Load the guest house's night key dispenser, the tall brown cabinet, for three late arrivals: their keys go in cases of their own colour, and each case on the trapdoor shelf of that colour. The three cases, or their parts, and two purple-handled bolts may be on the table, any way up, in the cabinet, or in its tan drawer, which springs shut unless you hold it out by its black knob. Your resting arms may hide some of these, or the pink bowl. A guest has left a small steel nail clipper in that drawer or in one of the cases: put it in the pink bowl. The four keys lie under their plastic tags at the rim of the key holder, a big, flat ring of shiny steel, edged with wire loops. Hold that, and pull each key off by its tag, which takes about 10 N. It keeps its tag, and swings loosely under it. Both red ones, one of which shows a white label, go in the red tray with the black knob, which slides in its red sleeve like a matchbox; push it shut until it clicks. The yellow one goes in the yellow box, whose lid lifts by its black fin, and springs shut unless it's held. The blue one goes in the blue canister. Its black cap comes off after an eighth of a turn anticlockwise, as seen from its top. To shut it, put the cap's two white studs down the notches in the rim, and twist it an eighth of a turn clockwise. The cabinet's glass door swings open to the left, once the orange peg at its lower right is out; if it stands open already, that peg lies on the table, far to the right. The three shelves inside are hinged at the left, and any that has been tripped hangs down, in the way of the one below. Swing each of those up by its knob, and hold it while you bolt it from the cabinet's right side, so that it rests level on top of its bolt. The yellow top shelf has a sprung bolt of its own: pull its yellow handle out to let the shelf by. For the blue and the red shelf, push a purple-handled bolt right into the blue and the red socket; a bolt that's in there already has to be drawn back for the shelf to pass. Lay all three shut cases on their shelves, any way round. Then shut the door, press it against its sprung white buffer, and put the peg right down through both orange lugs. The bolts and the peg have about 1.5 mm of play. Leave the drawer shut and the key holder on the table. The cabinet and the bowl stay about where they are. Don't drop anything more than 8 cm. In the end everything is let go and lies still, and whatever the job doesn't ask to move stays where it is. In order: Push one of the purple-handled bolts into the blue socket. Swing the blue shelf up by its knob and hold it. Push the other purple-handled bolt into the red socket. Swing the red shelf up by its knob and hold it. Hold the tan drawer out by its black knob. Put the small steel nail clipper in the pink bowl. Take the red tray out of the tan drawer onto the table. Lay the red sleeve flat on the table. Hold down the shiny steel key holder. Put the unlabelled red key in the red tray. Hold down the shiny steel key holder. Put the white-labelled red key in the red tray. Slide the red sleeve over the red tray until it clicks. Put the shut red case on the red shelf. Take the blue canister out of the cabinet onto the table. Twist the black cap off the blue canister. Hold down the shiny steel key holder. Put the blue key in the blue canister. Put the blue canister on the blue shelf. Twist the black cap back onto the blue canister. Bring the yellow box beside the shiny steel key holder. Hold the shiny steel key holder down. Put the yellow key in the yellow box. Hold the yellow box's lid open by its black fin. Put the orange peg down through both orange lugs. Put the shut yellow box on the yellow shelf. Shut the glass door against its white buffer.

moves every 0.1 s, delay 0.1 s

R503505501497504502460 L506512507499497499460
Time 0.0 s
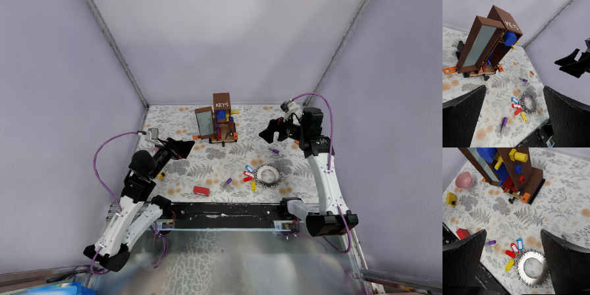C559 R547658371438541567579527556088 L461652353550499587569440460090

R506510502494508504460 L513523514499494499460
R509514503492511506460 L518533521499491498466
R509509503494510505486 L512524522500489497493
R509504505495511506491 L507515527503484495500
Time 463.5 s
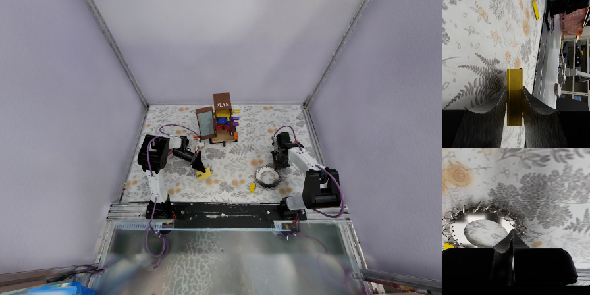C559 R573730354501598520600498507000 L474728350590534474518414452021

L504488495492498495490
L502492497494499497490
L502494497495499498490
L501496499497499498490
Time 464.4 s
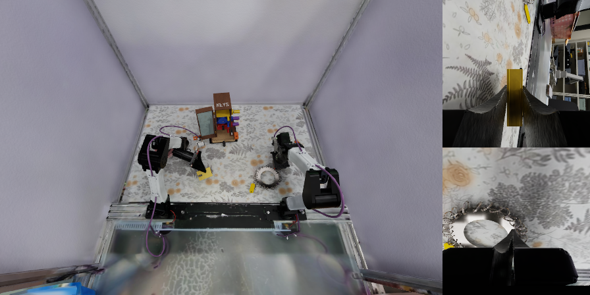C559 R573730354500598520600498507000 L475726349592529473516411457021

R489513491499499500500 L500514494497500499490
R490514489497500500500 L500517494497500499490
R495512489496501499500 L500513494
R498511488495502499500 L500507495
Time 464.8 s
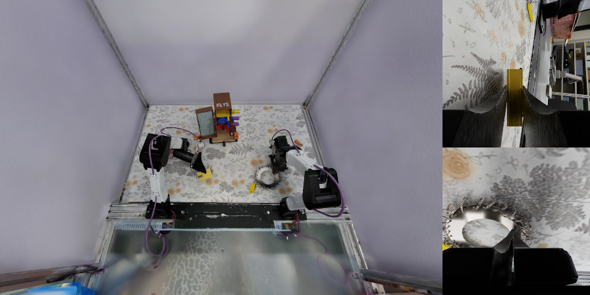C559 R571734351500598518600498509000 L475729349592529473516410459021

R499514484493502499500 L500503495
R500518479491502499500 L500502495
R500518479491502499500 L500502495499499499514
R500518479491502499500 L500502495499499499510
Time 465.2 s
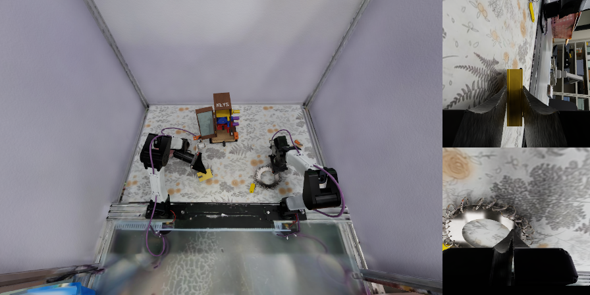C559 R571734351500598518600498509000 L475730349592529473516410459021

R500517479491502499500 L500501495498499499509
R500518479491502499500 L500501495
R500518479491502499500 L499501496
R500517479491502499500 L499501495
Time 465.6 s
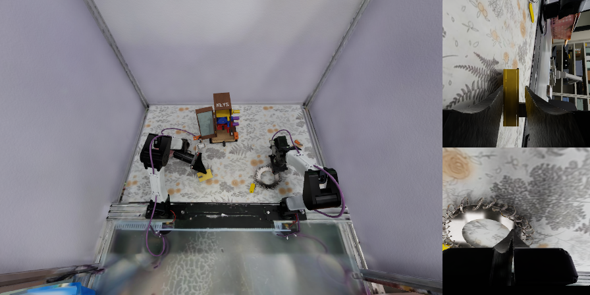C559 R571734351500598518600498509000 L475730349592528473516410459031

R500517479490502499500 L499501495
R500517479490502499500 L500501495
R500518479490502499500 L494498505500500499500
R500518479490502498500 L490495512501500499500
R500518479490502498500 L489494516
R500517479490502499500 L486494517
R500517479490502499500 L484494511
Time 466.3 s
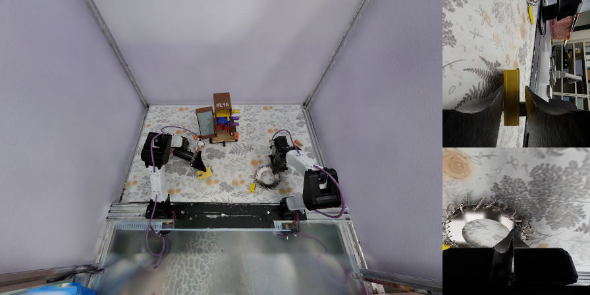C559 R571734351500598519600498509000 L474729352592527473515410459031

R500518479490502499500 L484495508
R500518479490502499500 L486497508
R500518479490502499500 L486497511503499501500
R500517480491502499500 L486497514504498500500
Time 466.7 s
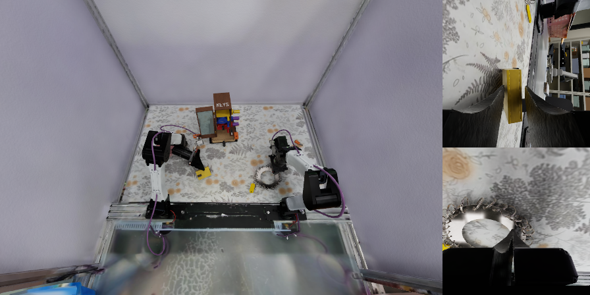C559 R571734351500598519600498509000 L472728353592527470514409461031

R500517480491502499500 L486497516504498500500
R500518480491502499500 L486497519505497499500
R500518481491502499500 L485497521505496499500
R500518481491502499500 L487497521505496499500
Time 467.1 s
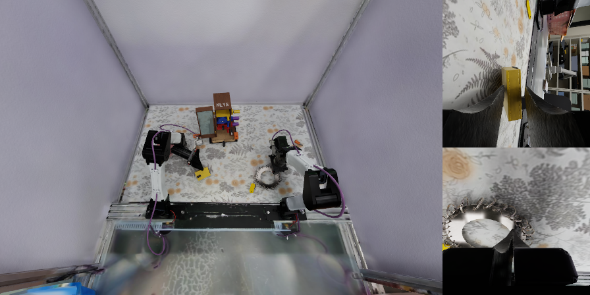C559 R571734351500598519600498509000 L470727353591528468515409462031

R500518480491502499500 L488497520505495498500
R500518480491502499500 L490497519505495498500
R500518480491502499500 L491497518506495498500
R500518481491502499500 L494498513504496498500
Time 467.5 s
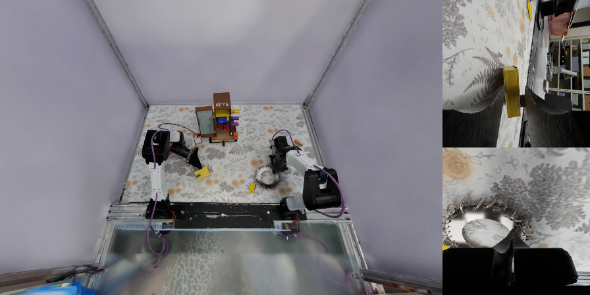C559 R571734351500598519600498509000 L469727356591528470515409461031

R500518480491502499500 L496501504
R500518480491502499500 L497501502
R500518480491502499500 L496501502
R500517481491502499500 L496502502
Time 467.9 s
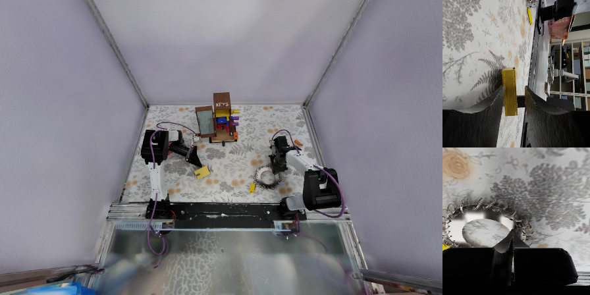C559 R571734351500598519600498509000 L468726358592527473515410460031

R500517481491502499500 L496502501
R500518481491502499500 L496503501
R500517481491502499500 L495503501
R500517481491502499500 L495503501
R500517481491502499500 L495503501
R500517481491502499500 L495503501
R500517481491502499500 L495503501
R500517481491502499500 L495503501
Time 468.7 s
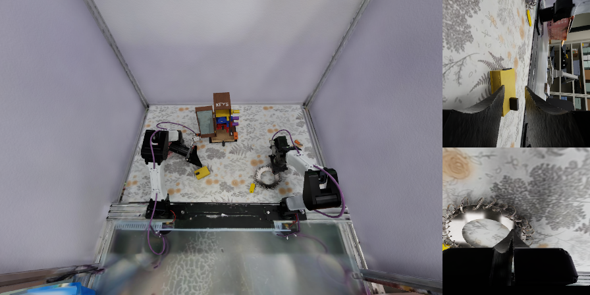C559 R571734351500598519600498509000 L468726358593527473514410460031

R500517481491502499500 L496503501
R500518481491502499500 L496503500
R500518481491502499500 L497503499
R500518481491502499500 L497503498
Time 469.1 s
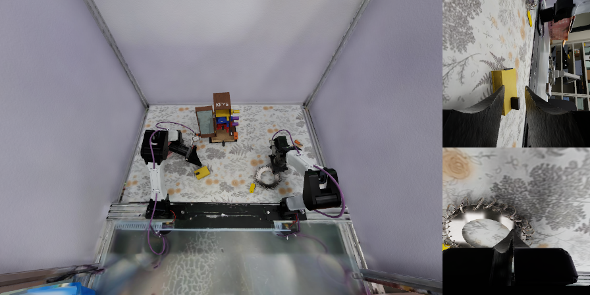C559 R571734351500598519600498509000 L468726359593527474514410458031

R500518480491502499500 L497503498
R500518480491502499500 L498503498
R500518481491502499500 L498503498
R500518480491502499500 L498503498
R500517481491502499500 L498503498
R500518481491502499500 L505482490498501502500
R500517481491502499500 L513460481497501502500
R500517481491502499500 L518460478499505508535
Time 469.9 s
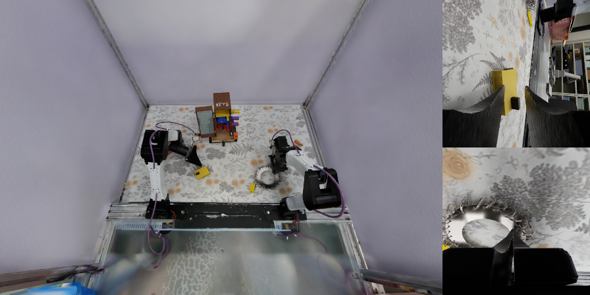C559 R571734351500598519600498509000 L468725358593527474515410459031

R500518481491502499500 L523463477503508513535
R500518481491502499500 L525480478505511519525
R500517481491502499500 L522498479505511525500
R500517481491502499500 L520508481507506528500
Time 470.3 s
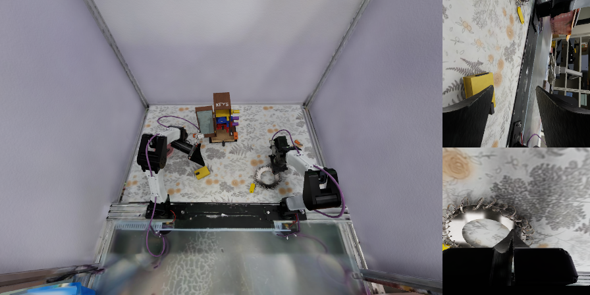C559 R571734351500598519600498509000 L474715353588536468519413454066

R500518481491502499500 L519510483510503529500
R500518481491502499500 L520509484515497527500
R500517481491502499500 L522507489519492524500
R500518481491502499500 L524508491521485520500
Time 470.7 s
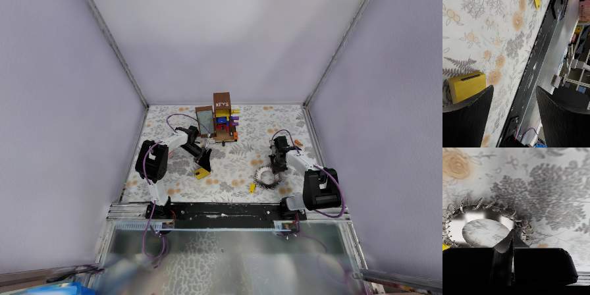C559 R571734351500598519600498509000 L480717346573559466536424446066

R500518481491502499500 L526507495522481515500
R500518481491502499500 L528506500523477509500
R500517481491502499500 L529504503523474503500
R500517481491502499500 L532502506522472497500
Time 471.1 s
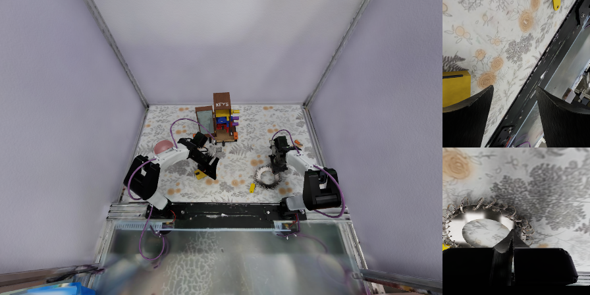C559 R571734351500598519600498509000 L486720338564575484554441440066

R500518480491502499500 L535498507521471492500
R500517481491502499500 L541495508522472491500
R500518481491502499500 L546491508522473492500
R500518481491502499500 L552486509522474494500
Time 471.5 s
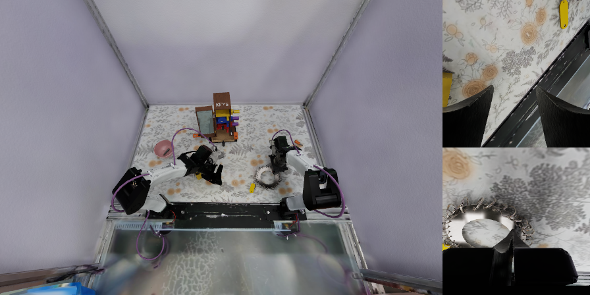C559 R571734351500598519600498509000 L493724333563577507566451443066

R500518480491502499500 L554482510522475495500
R500517481491502499500 L548481512520477496500
R500517481491502499500 L549483511519477499500
R500518481491502499500 L551482508520477501500
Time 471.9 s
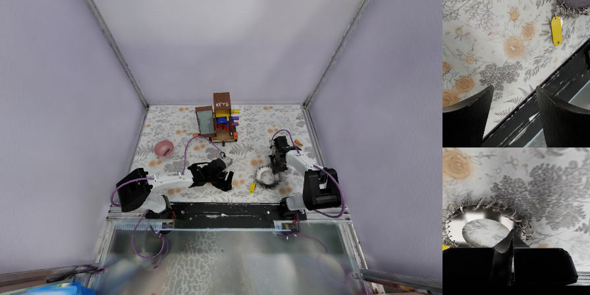C559 R571734351500598519600498509000 L505726329558578526575463445066

R500518481491502499500 L545483506518479501500
R500518480491502499500 L542487500517480504500
R500517481491502499500 L537490499517479505500
R500517481491502499500 L533490502517480505500
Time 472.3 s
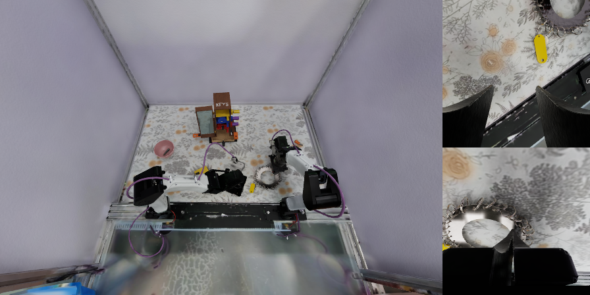C559 R571734351500598519600498509000 L519725326547577542583476450066

R500518480491502499500 L532490498517482505500
R500517481491502499500 L526489498516483504500
R500518480491502499500 L524488499515484504500
R500517481491502499500 L520488500514485502500
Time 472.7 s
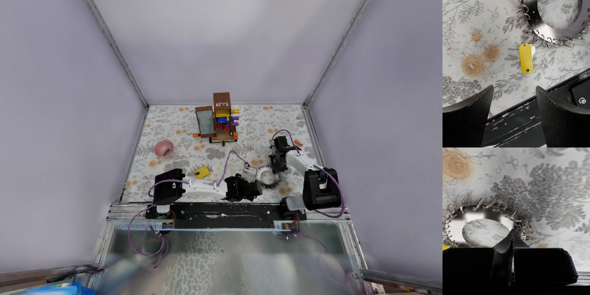C559 R571734351500598519600498509000 L529726323535577554590490457066

R500517481491502499500 L511489502512488501500
R500518481491502499500 L506492503511490499500
R500518480491502499500 L505495503510492498500
R500518481491502499500 L508496503510494497500
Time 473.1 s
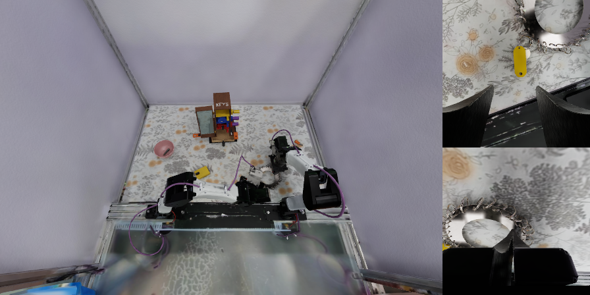C559 R571734351500598519600498509000 L532727322525575561593498464066

R500517481491502499500 L511496501509495496500
R500518481491502499500 L512494500509495496500
R500517481491502499500 L514492500509496495500
R500517481491502499500 L515492500509496495500
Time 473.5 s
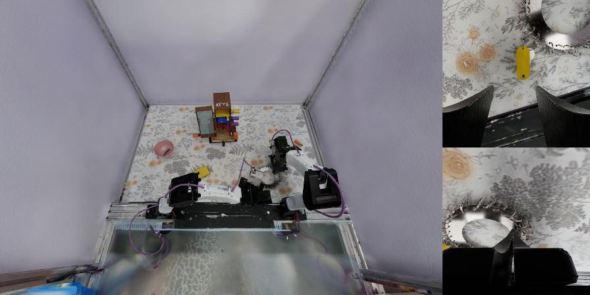C559 R571734351500598519600498509000 L533730323521575563594501467066

R500517481491502499500 L512491501509496495500
R500518481491502499500 L510490501508496494500
R500518481491502499500 L509488501508497494500
R500518481491502499500 L508486502508497494500
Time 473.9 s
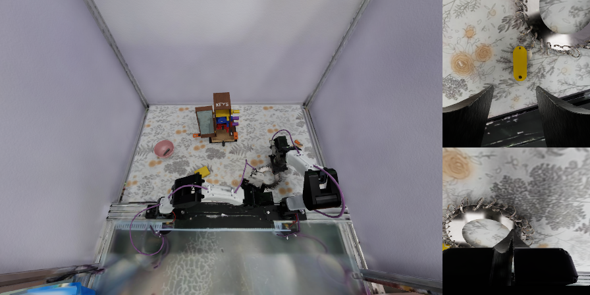C559 R571734351500598519600498509000 L534732322520575564595503468066

R500517481491502499500 L509486502508498494500
R500518481491502499500 L509486502508498494500
R500518481491502499500 L509486501508498494500
R500518480491502499500 L509486501508498494500
R500517481491502499500 L509486501508498494500
R500517481491502499500 L509486502508498494500
R500518481491502499500 L509486502508498494500
R500517481491502499500 L509487502507498494500
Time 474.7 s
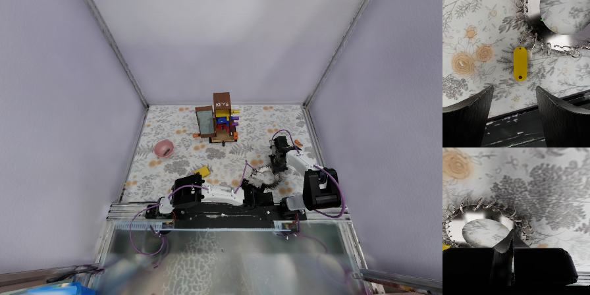C559 R571734351500598519600498509000 L534732322520574565595503468066

R500518480491502499500 L508488503506498494500
R500517481491502499500 L508488503506498494500
R500517481491502499500 L508488503506498494500
R500518481491502499500 L508488503506498494500
R500518481491502499500 L508488503506498494500
R500517481491502499500 L508488503506498494500
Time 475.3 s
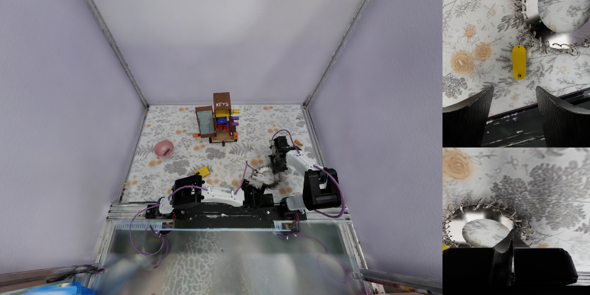C559 R571734351500598519600498509000 L534731322520573565595503468066

R500518481491502499500 L508489503505498494500
R500517481491502499500 L507490502504498495500
R500517481491502499500 L505492501502499496500
R500517481491502499500 L504493501
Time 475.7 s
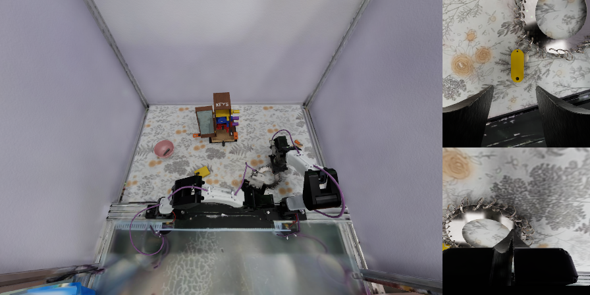C559 R571734351500598519600498509000 L535730322521570568595501469066

R500517481491502499500 L503494501
R500518481491502499500 L503494501
R500518480491502499500 L503494501
R500518481491502499500 L503494500
R500517481491502499500 L503494500
R500518480491502499500 L502494500
R500518481491502499500 L502494500
R500518481491502499500 L502495500
R500517481491502499500 L502494500
R500517480491502499500 L502494501
R500518480491502499500 L502495500
R500518481491502499500 L502495500
R500517481491502499500 L502495500
R500518480491502499500 L502495500
R500518481491502499500 L502495500
R500518481491502499500 L502495500
R500518481491502499500 L501495500
R500518481491502499500 L501495501
R500517481491502499500 L501495500
R500517481491502499500 L501495500
R500518481491502499500 L501496500
R500518481491502499500 L501495500
R500518481491502499500 L501495500
R500517481491502499500 L501496500
R500517481491502499500 L501496500
R500518481491502499500 L501495500
R500518480491502499500 L501496500
R500517481491502499500 L501496500
R500518481491502499500 L501496500
R500518481491502499500 L501495500
R500518481491502499500 L501496500
R500517481491502499500 L501496500
R500518480491502499500 L501496500
R500518481491502499500 L501496500
R500518480491502499500 L499505500500500500500
R500517481491502499500 L497514501500499501500
R500518481491502499500 L496515501
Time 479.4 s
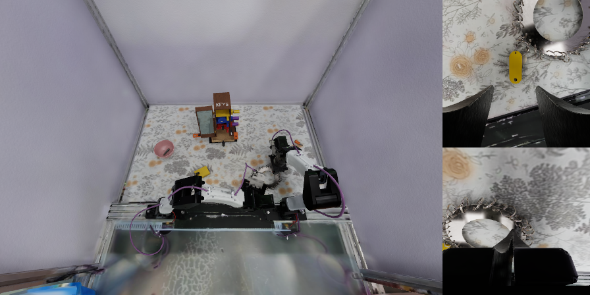C559 R571734351500598519600498509000 L536730323522569569595500470066

R500518481491502499500 L495518501
R500517481491502499500 L493522500500500503500
R500517481491502499500 L493525500500500504500
R500517481491502499500 L492527501500500504500
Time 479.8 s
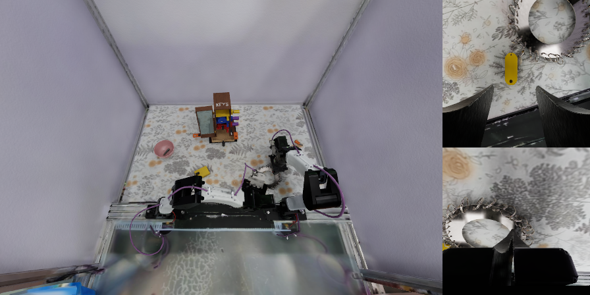C559 R571734351500598519600498509000 L538730323524568569595496470066

R500518481491502499500 L495523505500500504500
R500518480491502499500 L495522508500500505500
R500518481491502499500 L495520508500500505500
R500518480491502499500 L494520509500500506500
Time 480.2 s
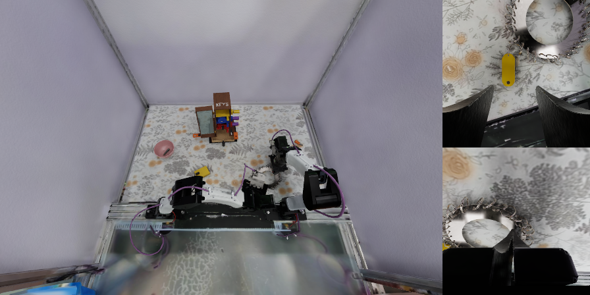C559 R571734351500598519600498509000 L539730323526567569595494470066

R500518481491502499500 L494519512500500506500
R500518481491502499500 L494518514500500507500
R500517481491502499500 L495518515500500507500
R500518480491502499500 L495517513500501507500
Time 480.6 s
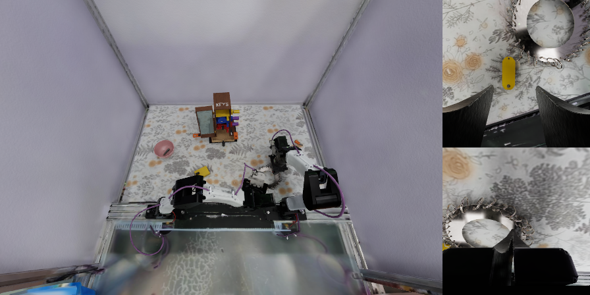C559 R571734351500598519600498509000 L539731325525567570596494471066

R500518481491502499500 L497515510500501506500
R500518481491502499500 L497513507500501505500
R500517481491502499500 L498513505499501504500
R500517481491502499500 L497514505499501504500
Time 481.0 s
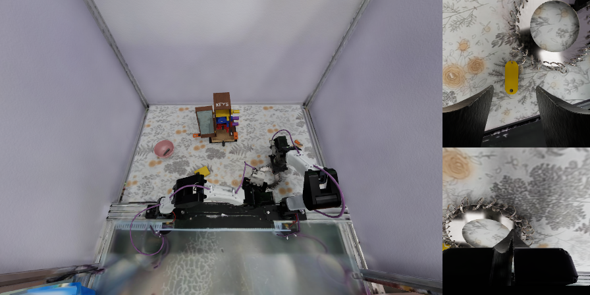C559 R571734351500598519600498509000 L539732326524567570596496471066

R500517481491502499500 L497514505499501504500
R500518481491502499500 L496514505499501505500
R500518480491502499500 L496514505499501505500
R500518480491502499500 L495514505499501505500
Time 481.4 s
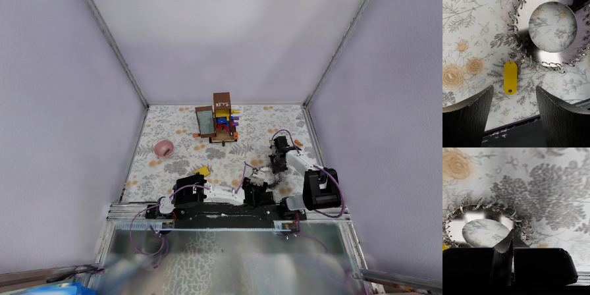C559 R571734351500598519600498509000 L539732326525567570596495471066

R500518480491502499500 L495514505499501505500
R500517481491502499500 L495514505499501505500
R500518481491502499500 L495515505499501505500
R500518481491502499500 L495514505499501505500
R500518480491502499500 L495514504499500505500
R500517481491502499500 L496514502499501505500
R500518480491502499500 L496513501499501504500
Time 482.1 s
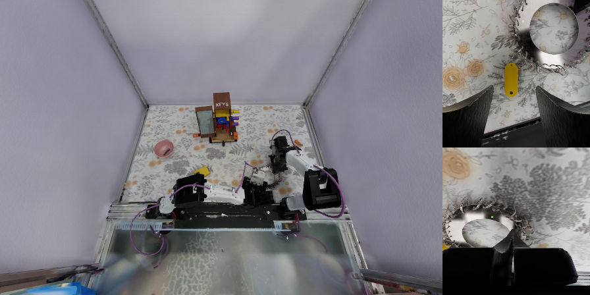C559 R571734351500598519600498509000 L539732327524567570596496471066

R500518481491502499500 L496512501499501504500
R500517481491502499500 L496511502499501504500
R500517481491502499500 L496511501499501504500
R500518481491502499500 L496511501499501504500
R500517481491502499500 L496511501499500504500
R500517481491502499500 L496511501499500504500
R500518481491502499500 L496511501499500504500
R500518481491502499500 L496511501499500504500
R500518481491502499500 L496511501499500504500
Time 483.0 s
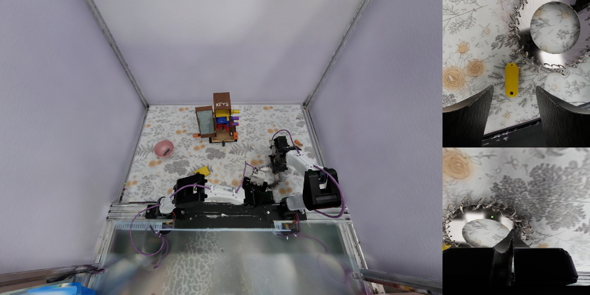C559 R571734351500598519600498509000 L539733327524567570595497470066

R500518481491502499500 L496510501499500503500
R500518481491502499500 L497506501
R500517481491502499500 L498502501
R500518481491502499500
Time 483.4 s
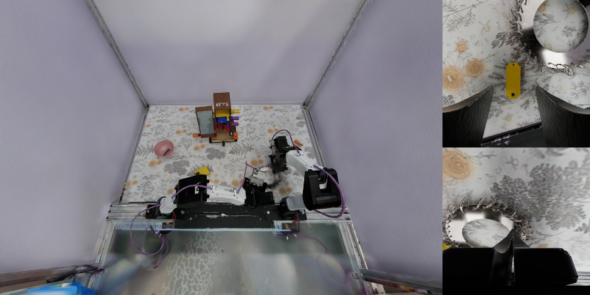C559 R571734351500598519600498509000 L538735327522568570596499471066

R500518480491502499500 L499504501
R500517481491502499500 L499507500
R500517481491502499500 L499510500
R500517481491502499500 L499509500
R500518481491502499500 L499507500
R500518480491502499500 L499507500
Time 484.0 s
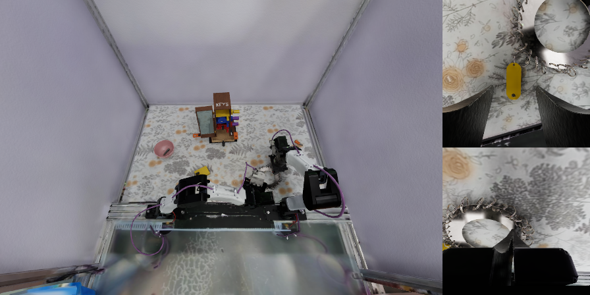C559 R571734351500598519600498509000 L538736327522568570596500471066

R500518480491502499500 L499507500
R500517481491502499500 L499507500
R500518481491502499500 L499507500
R500518481491502499500 L499507500
R500518481491502499500 L497507500
R500517481491502499500 L496507499
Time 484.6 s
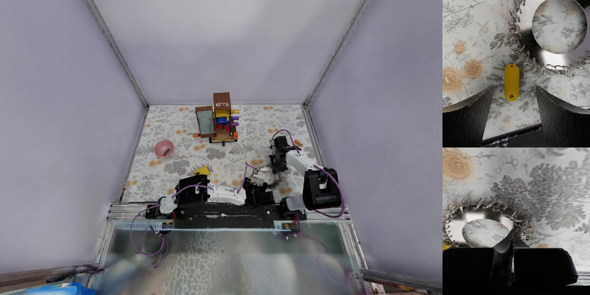C559 R571734351500598519600498509000 L539735328523567570596498471066

R500517481491502499500 L496508499
R500518480491502499500 L495508499
R500517481491502499500 L495508499499500502460
R500518481491502499500 L495508499499500502460
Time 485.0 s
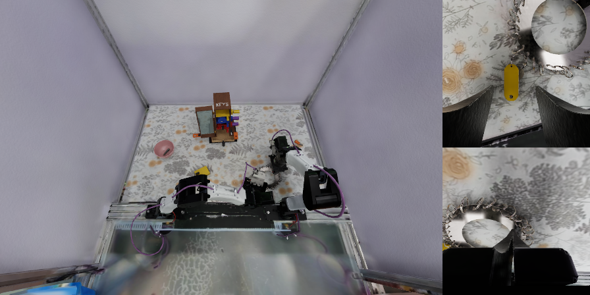C559 R571734351500598519600498509000 L539735328523567571596498470060

R500517481491502499500 L496507499498501502460
R500518481491502499500 L496507498498501502472
R500518481491502499500 L496507497498501502476
R500517481491502499500 L496507497498500501477
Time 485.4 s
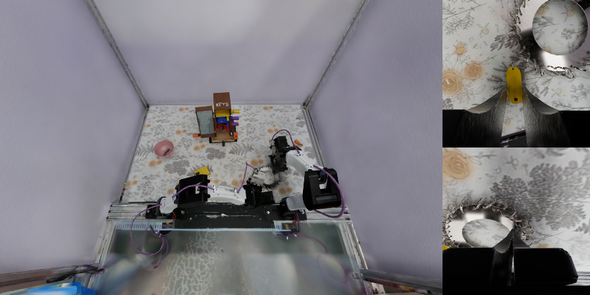C559 R571734351500598519600498509000 L539736328523567571595499470023

R500518480491502499500 L496507497498500501477
R500518480491502499500 L496507497498500501477
R500518480491502499500 L496507497
R500518481491502499500 L496507497
R500518481491502499500 L494503499498507502490
R500518481491502499500 L491498501498514502490
R500518481491502499500 L489496503498521502490
R500518481491502499500 L488493504498525503490
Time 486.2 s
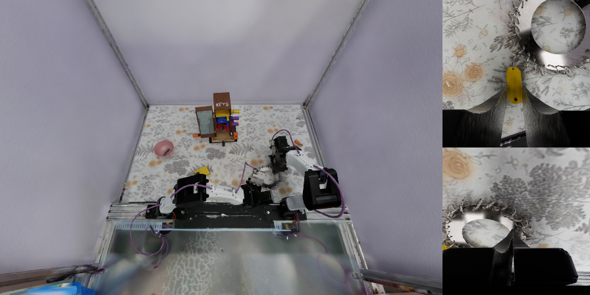C559 R571734351500598519600498509000 L539735329528566570594498465023

R500518481491502499500 L488494505499527504490
R500518481491502499500 L488494505500527505490
R500518481491502499500 L488494506501528505490
R500518481491502499500 L487494506502528506490
